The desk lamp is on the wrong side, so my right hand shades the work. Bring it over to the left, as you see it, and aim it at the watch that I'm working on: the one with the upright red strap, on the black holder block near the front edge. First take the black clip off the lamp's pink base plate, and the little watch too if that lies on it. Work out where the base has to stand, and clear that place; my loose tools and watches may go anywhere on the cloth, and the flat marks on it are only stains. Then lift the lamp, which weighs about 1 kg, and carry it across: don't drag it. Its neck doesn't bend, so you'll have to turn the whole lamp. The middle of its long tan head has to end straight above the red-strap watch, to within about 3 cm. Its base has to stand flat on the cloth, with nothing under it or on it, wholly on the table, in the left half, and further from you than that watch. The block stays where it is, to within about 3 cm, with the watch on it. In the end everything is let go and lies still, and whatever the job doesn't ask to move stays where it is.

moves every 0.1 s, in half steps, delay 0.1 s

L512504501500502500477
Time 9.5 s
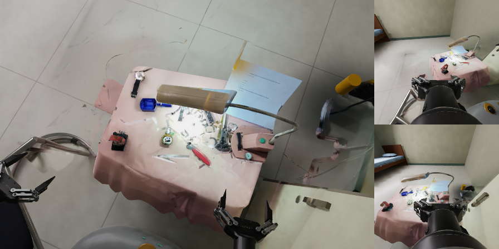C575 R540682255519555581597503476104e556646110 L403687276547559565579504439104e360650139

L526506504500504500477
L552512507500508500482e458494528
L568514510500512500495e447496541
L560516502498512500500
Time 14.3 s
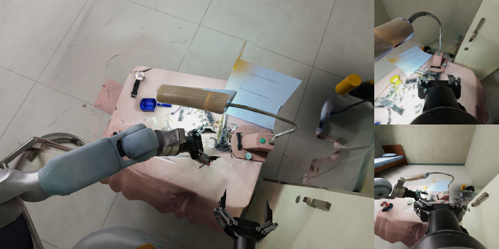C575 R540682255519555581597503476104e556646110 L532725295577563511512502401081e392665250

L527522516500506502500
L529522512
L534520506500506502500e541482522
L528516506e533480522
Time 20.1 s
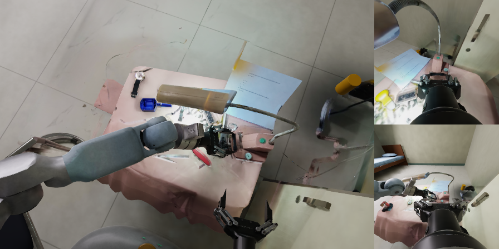C575 R540682255519555581597503476104e556646110 L542728295579561508508503400064e403660257

L498496438498494498490
L498498438500494498490
L496502440500494500490
L496506440500494500490
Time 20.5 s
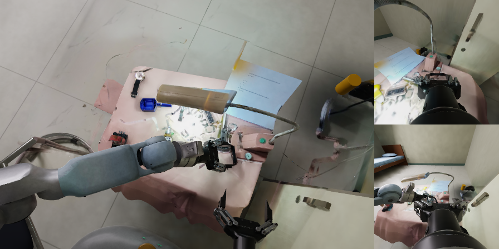C575 R540682255519555581597503476104e556646110 L541729283578561512513503401064e398664251

L495512442498494498490
L491522449498494500490
L490528461500494500490e487510483
L493516478e492500500
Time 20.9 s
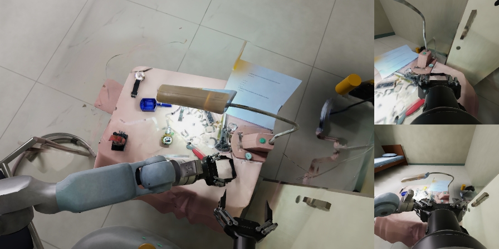C575 R540682255519555581597503476104e556646110 L540732274578561515518502402064e395668246

L495518486
L496520494
L496520498
L498518498
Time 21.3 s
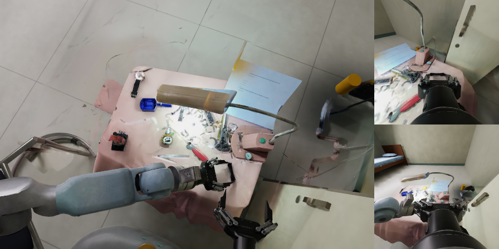C575 R540682255519555581597503476104e556646110 L539736272578561515517502402064e395668246

L500506502500498500517
L500504500500498500517
L498502500500500500513
hold
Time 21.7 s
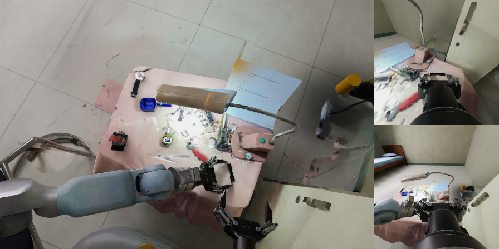C575 R540682255519555581597503476104e556646110 L539737272578561516518502402079e395669245

hold
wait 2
L498494502
L496488502
L496480500
